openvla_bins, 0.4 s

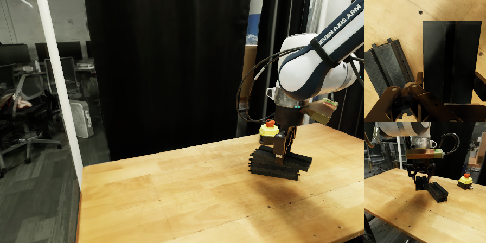R 303 107 703, 4 93 37, -62 32 -72, 64. Camera 480, -3 -93 -35

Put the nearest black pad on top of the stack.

139 116 160 127 102 118 73
